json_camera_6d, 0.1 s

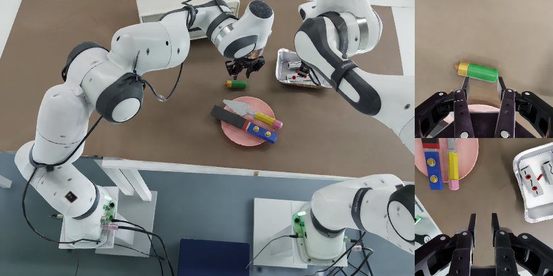R 291 -206 1019, -2 39 92, 45 -82 36, 21. L 125 -229 1236, -6 36 93, 98 -17 13, 44. Camera 1111, 2 -38 -92
{"right": {"position": [0.291, -0.206, 1.019], "rotation": [-0.893, -0.422, 0.156, 0.450, -0.819, 0.357], "gripper": 0.021}, "left": {"position": [0.125, -0.229, 1.236], "rotation": [-0.208, -0.915, 0.344, 0.976, -0.173, 0.131], "gripper": 0.044}}

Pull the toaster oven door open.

{"right": {"position": [0.291, -0.206, 1.019], "rotation": [-0.893, -0.422, 0.156, 0.449, -0.819, 0.356], "gripper": 0.021}, "left": {"position": [0.127, -0.231, 1.240], "rotation": [0.375, -0.850, 0.369, 0.924, 0.376, -0.073], "gripper": 0.042}}
